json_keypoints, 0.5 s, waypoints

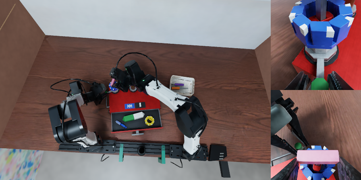R 338 180 165, 16 77 -61, 98 -22 -2, 45. L 310 238 77, 51 -69 -50, -80 -60 2, 20. Camera -15 52 931, 38 1 -92, 7 -100 1
{"right": {"points": [319.1, 87.1, 238.8, 306.2, 186.9, 165.9, 369.8, 172.9, 164.5]}, "left": {"points": [248.2, 321.2, 137.7, 294.0, 225.8, 77.7, 325.9, 250.0, 76.9]}}

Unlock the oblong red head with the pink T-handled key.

{"right": {"points": [353.3, 84.4, 243.8, 335.1, 179.8, 172.7, 355.0, 182.0, 173.4]}, "left": {"points": [276.1, 329.1, 145.0, 326.3, 236.4, 84.3, 357.1, 261.5, 84.5]}}
